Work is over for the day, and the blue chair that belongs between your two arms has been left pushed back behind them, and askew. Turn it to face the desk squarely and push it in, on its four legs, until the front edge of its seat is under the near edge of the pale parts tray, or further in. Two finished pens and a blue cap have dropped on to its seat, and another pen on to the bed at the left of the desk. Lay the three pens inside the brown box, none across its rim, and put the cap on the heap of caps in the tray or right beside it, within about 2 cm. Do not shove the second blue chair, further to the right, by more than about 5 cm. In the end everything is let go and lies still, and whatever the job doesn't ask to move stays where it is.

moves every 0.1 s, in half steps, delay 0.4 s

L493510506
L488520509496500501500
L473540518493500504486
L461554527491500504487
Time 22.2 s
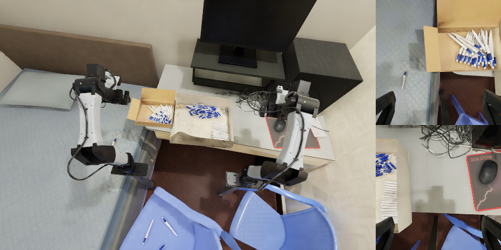C561 R605663356506588547599501487098 L417665375507589546599498489098

L463552526491502504493
L461556528491504504486
L459556529493506504486
L455566528493504504492
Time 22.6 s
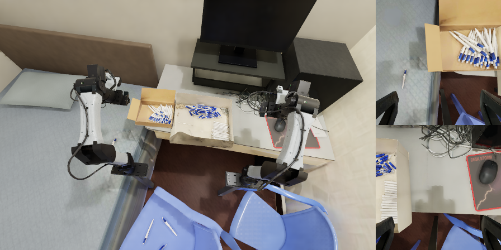C561 R605663356506588547599501487098 L414670377506590542600498491085

L466552521494504501500
L468552521494506501486
L463554520496508501486
L457568519494506499493
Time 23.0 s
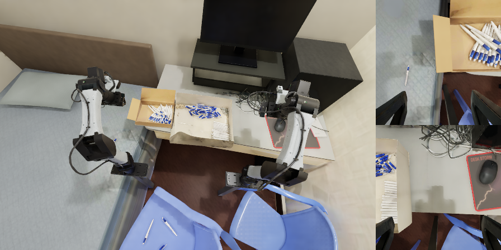C561 R605663356506588547599501487098 L407680381504593536600499492071

L466556515494506499500
L468556515495508497486
L468558513497508496486
L461572508495508495492
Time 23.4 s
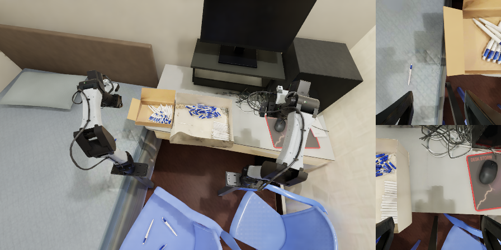C561 R605663356506588547599501487098 L401690383503595532600499491058

L471558508495506495500
L471558508497508495500
L471560506499508494500
L463574499498508492500
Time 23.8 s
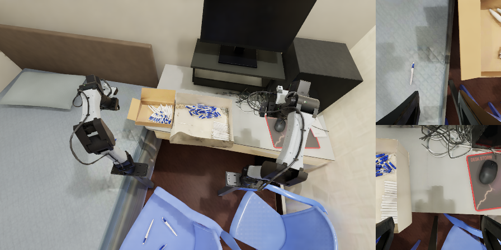C561 R605663356506588547599501487098 L395700384504596527600499490044

L475560499498506492500
L475558499498508492500
L475558499500508492500
L468572494500508490500
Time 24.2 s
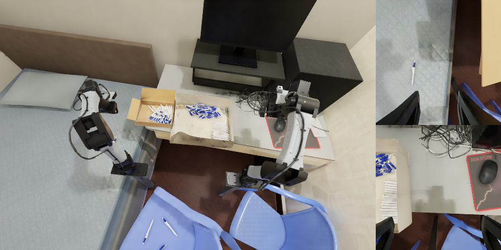C561 R605663356506588547599501487098 L389710384506597524599497489044

L467584486498506490500
L469582486500508490500
L471576488502508491500
L469574486503508493500
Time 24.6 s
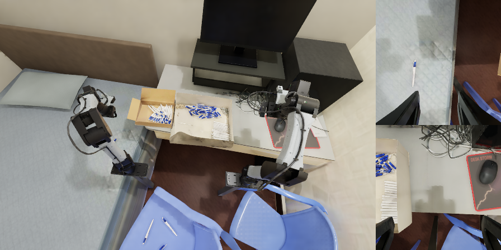C561 R605663356506588547599501487098 L383720383508597522599495488044

L468574484503508493500
L472570483503508493500
L473572479505508493500
L473574477505508493500
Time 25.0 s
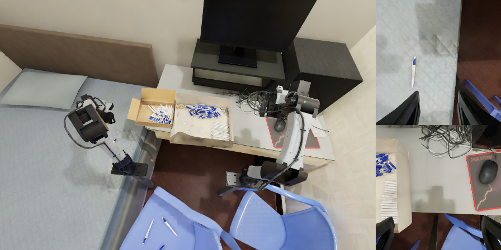C561 R605663356506588547599501487098 L377733379511597520599492487044

L477570478505506493500
L475570479503506495500
L475572477504508497500
L477566478504508497500
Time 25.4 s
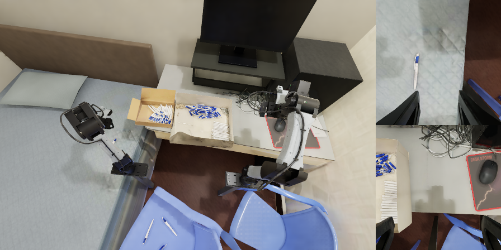C561 R605663356506588547599501487098 L371745375512597520599490486044

L478572474502508498500
L478574474502510500500
L483566477502508500500
L482570473498510502500
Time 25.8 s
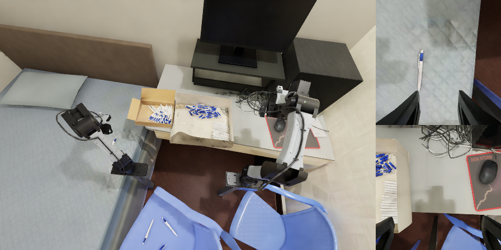C561 R605663356506588547599501487098 L366756372512597520599491485044

L480574473497512505500
L483564475497512505500
L486566474495512505500
L485558479495512507500
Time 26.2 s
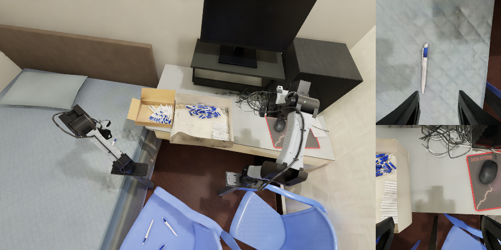C561 R605663356506588547599501487098 L362767368511597520598493483044

L490558480495512507500
L494546483495510503500
L495538485496506501500
L498532488496506501500
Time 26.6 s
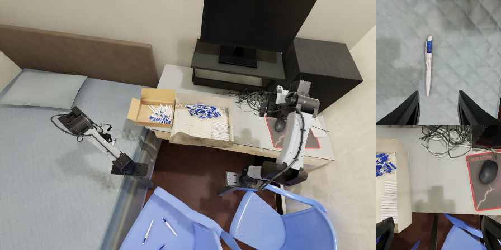C561 R605663356506588547599501487098 L358776365508598519597497478044

L498532488
L500530490
L500526490
L498522492
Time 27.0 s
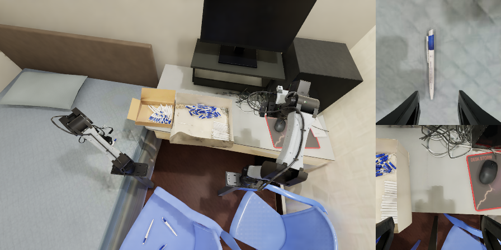C561 R605663356506588547599501487098 L357782364505598517597499475044

L500522492
L501522494
L505520493
L505516493
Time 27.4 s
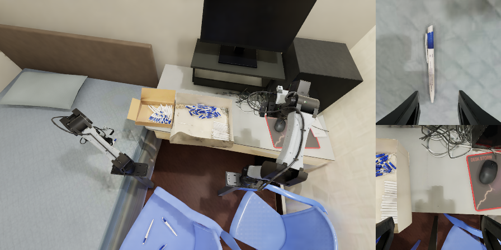C561 R605663356506588547599501487098 L357786363504598517596500473044

L504512491
L505510493
L506510491
L506510491
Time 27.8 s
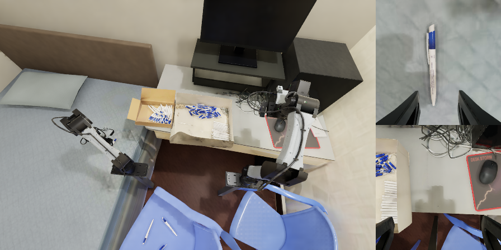C561 R605663356506588547599501487098 L357787363504598517596501473044

L506510491495502495500
L508510490495502495500
L508510490497502495500
L510510490497502495500
L510510490497500495500
L512510489496500493500
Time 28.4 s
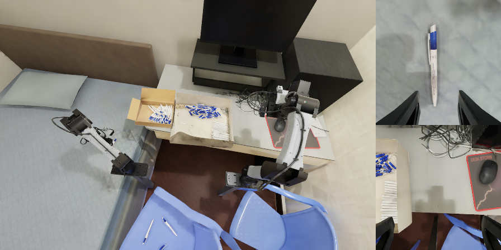C561 R605663356506588547599501487098 L356787364503598517596502473044

L512510489496500493500
L512510489496500493500
L510520488496500493500
L506530489496500493500
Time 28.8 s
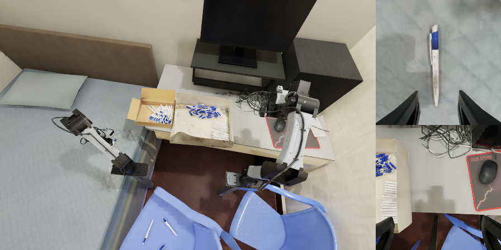C561 R605663356506588547599501487098 L356787364503598517596502473044

L502548489496500493500
L496560491497500495500
L496558493
L500554492
L503542493
L503538493
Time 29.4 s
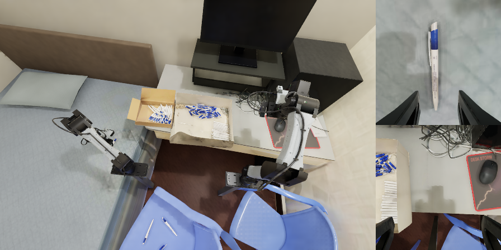C561 R605663356506588547599501487098 L355793363504599517596501473044

L505532493
L506530491
L506528491497502495500
L508528490497502495500
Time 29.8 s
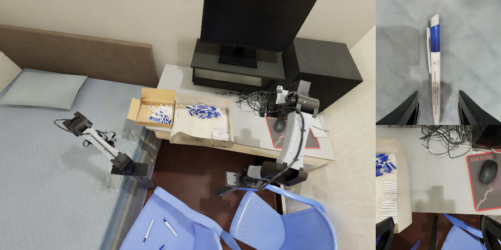C561 R605663356506588547599501487098 L355799363503599516596501473044

L508526490497500495500
L510522488497500495500
L512522487496500493460
L512522487496500493460
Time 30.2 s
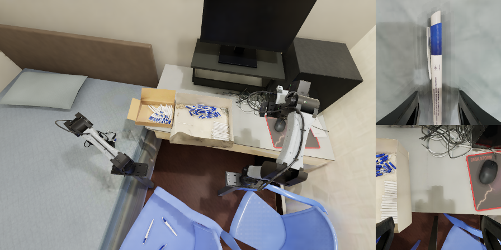C561 R605663356506588547599501487098 L354803364503599517596502473044

L506522491497500496478
L509516486497500496492
L509516486497500496492
L510516488497500496492
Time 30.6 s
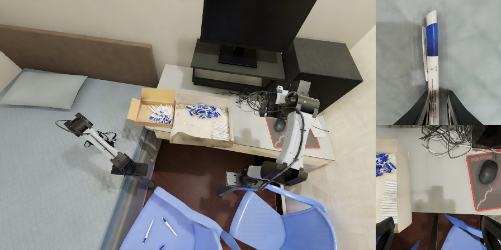C561 R605663356506588547599501487098 L355803364504599516596500473009

L510490488
L510462488
L514434497495498497492
L511408512
L510392537496496501492
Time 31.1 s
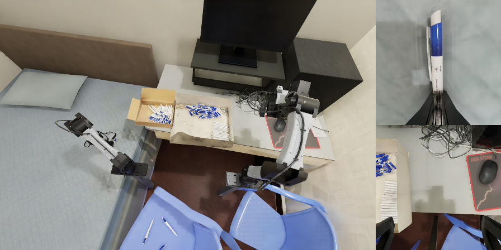C561 R605663356506588547599501487098 L355803364504599516596500473008

L522390547494494499492
L545394548489492496492
L556396542487488497492
L557394537485486499492
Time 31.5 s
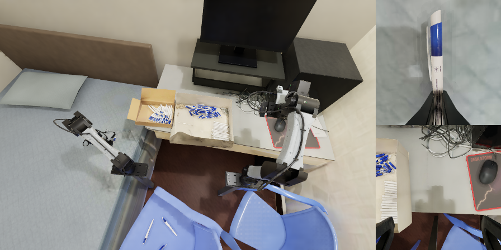C561 R605663356506588547599501487098 L354792365502599516596503473008

L556390535486484501492
L554386536489482504492
L551380538491482508492
L547372541494480511492
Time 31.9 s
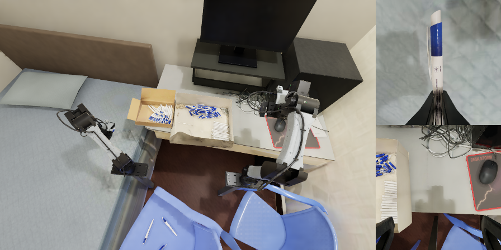C561 R605663356506588547599501487098 L359776376498599515596506474008

L544364544499478515492
L547360539501476514492
L550360533503474516492
L554362526507474515492
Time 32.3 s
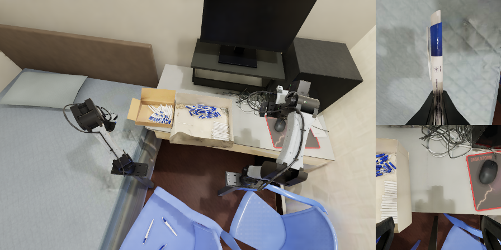C561 R605663356506588547599501487098 L367759384492599513597511477008

L557362521509472514492
L562362516513472512492
L566362513515472511492
L575368505516472507492
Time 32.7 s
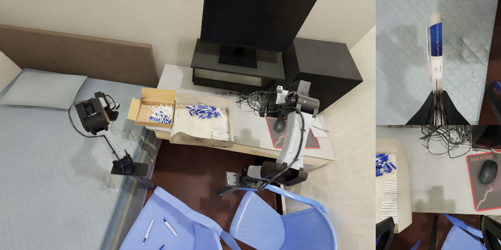C561 R605663356506588547599501487098 L376738393483597516597520485008

L582372499517472503492
L580398494514474497492
L577420488511474492492
L572438483508474488492
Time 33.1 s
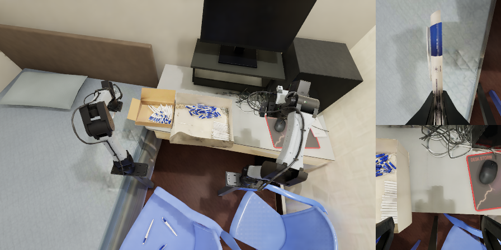C561 R605663356506588547599501487098 L387719399475594523596527495008

L576458482503474485492
L580466483502474481492
L587472486502474479492
L589488486497474476492
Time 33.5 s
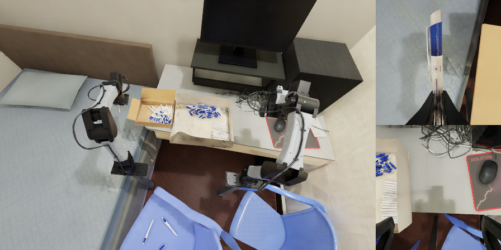C561 R605663356506588547599501487098 L401707400476593528597524504008

L589502486495474475492
L585514486491476475492
L565518487488478480492
L557518488489480484492
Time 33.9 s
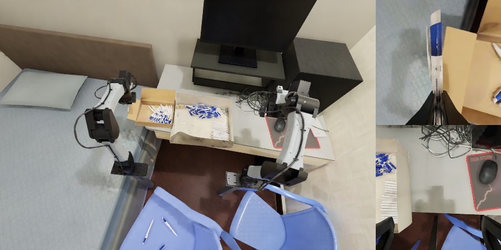C561 R605663356506588547599501487098 L415704400481594527598516513008

L549514490489482486492
L547510490491484488492
L541508491492486489492
L533508491492488491492
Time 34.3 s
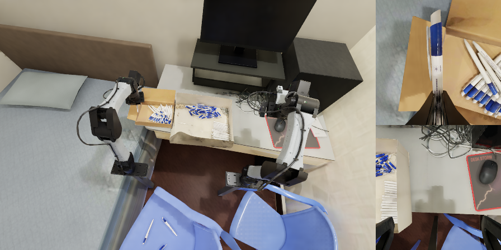C561 R605663356506588547599501487098 L426706399488597522598507521008

L527506492493490493492
L517502494493492495492
L517502494493494495492
L517502492493494495492
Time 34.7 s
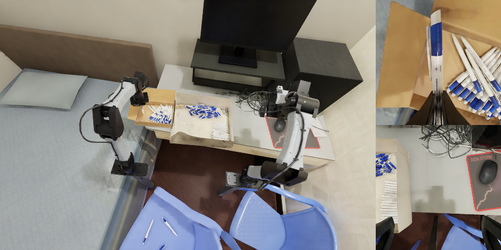C561 R605663356506588547599501487098 L433708398492598520596503526008

L521504492493494495492
L523504491491494496492
L519504492493496497492
L513502493493496497492
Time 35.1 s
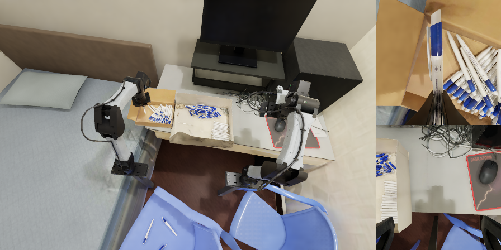C561 R605663356506588547599501487098 L435709398493598519596501529008

L507498493494496499492
L505498493494498499492
L505498493
L505498493
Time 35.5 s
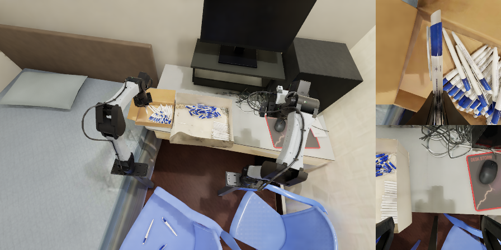C561 R605663356506588547599501487098 L437710398494598517595500530008

L503498493
L503498493
L505498493
L503500493
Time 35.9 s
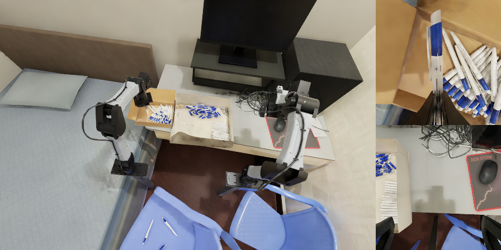C561 R605663356506588547599501487098 L437710398495598517595500531008

L503498493
L503498493
L503500493
L505498493
L503498493
L503500493
L503500493
L503498493
L503500493
L505510493496494499492
L503522493496492499492
L503548493494484499492
L504572491494480499492
R492504500498496500500 L505582493494480501492
R485508499498494498500 L504582497496484501492
R467518497494486499500 L503568504500488502492
R451526492491478498500 L501560506502492502492
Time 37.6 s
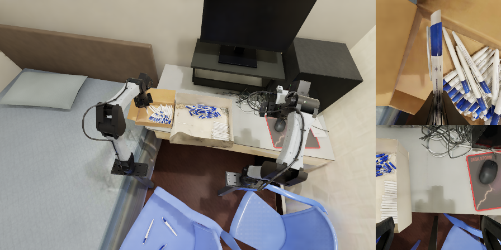C561 R605663356506588547599501487098 L437715397494599516593499536008

R436532487489470496500 L501548504
R427534482489466496500 L500542502
R424536477489462494500 L500534500
R427538474489462494500 L500528498
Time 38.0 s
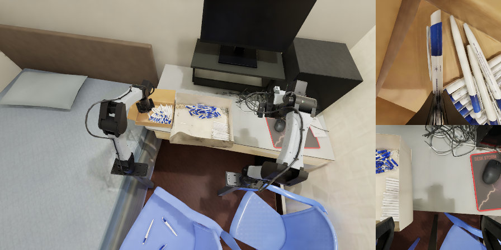C561 R601666356502590544600501493098 L438726396494599514591499541008

R431538471488462492500 L499520496496498503516
R433538471488462492500 L498514492495498503516
R432538467489460494500 L498512490495498503513
R435538464489460494500 L498510488493498504500
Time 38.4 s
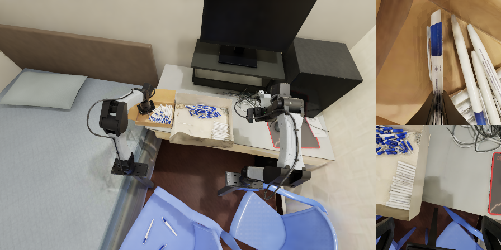C561 R587673353495593537599500513098 L438731398495599516591498542008

R437536460489460494500 L498504488493498504500
R437534460489460494500 L496498489493498504500
R440536455489458494500 L498478488493498504500
R441536453487458495500 L498460490495498503500
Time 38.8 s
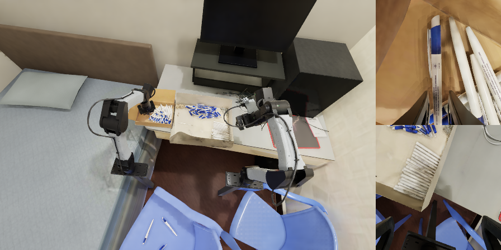C561 R575679348490595528594500535098 L438731398495598517591498542023

R446536448487458497500 L503434487497498505500
R446534446487458497500 L510416481499496506500
R451532443487460497500 L522406467504496507500
R454526444487462499500 L530400457508494509500
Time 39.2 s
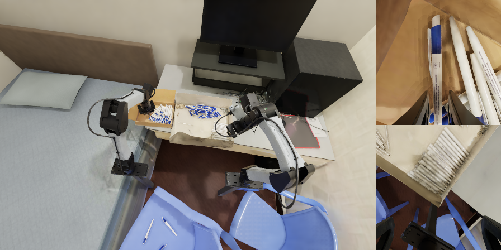C561 R564686341487598518583501555098 L438730398495599516591498542023

R466520454490472500500 L524416456506494509500
R470518455490472500500 L525424452508492509500
R472520453490472500500 L524428448508492509500
R471518451490472500500 L526432446509492506500
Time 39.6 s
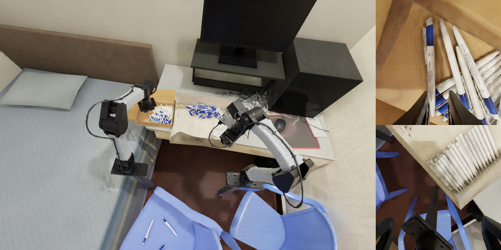C561 R556691333487599509569502572098 L442720396494598519591498541023

R473520446488470500500 L529430441509494506508
R472518444488468500500 L526434437509496504508
R477516448490470500500 L522442440507496505500
R476516444490470500500 L524446436507500503508
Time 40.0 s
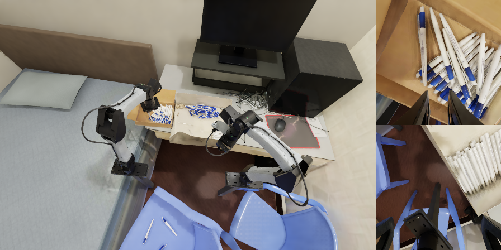C561 R551694327488599503559505581098 L450710390492597523591497541023

R478518441487468499500 L523450432507504503508
R481516447490472500500 L520456437504504501500
R482516444488472500500 L518464431502508502508
R484518442488470500500 L519472425498512502508
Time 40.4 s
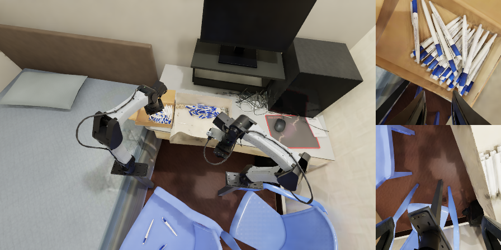C561 R547697320488599497545508589098 L457702381493596528592495539034

R487516446490472500500 L514480432498512502500
R486516444490470500500 L515484425496516503508
R485514440490468500500 L514490421495518503508
R489512447490472500500 L512492428493516504500
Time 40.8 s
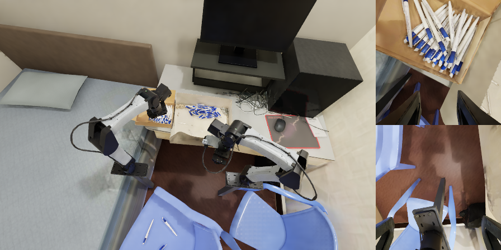C561 R543700312490599491531511594098 L464696372499595531595491531045

R490514443488470500500 L513498424490520502508
R490516441488468500500 L516504419488524502508
R493514446490472500500 L511506426491522504500
R493514444490470502500 L515510423489526504508
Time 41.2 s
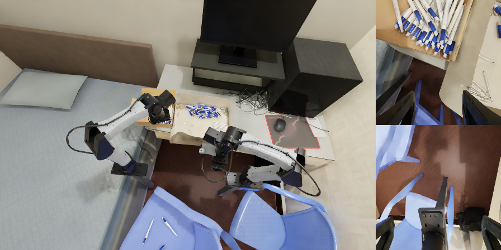C561 R540702304491599487516514598098 L470694362503595531598490519053

R492516442490468502500 L512514422489528504508
R493514446490472502500 L508514431489524504500
R495514444490470502500 L507518427489528506508
R494514442491468504500 L509524427488530509508
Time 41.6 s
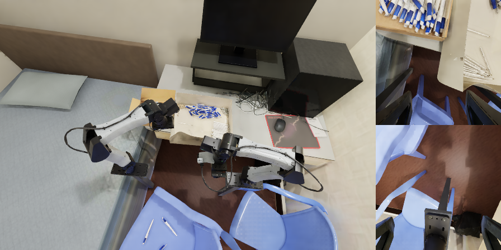C561 R538704297492598483502517599098 L474695352507596527599491507064

R497512447492472502500 L507522435489528508500
R497512445493470504500 L509528433490532510508
R494512442493470504500 L509534433492534512507
R497512447493472504500 L506532440492532512500
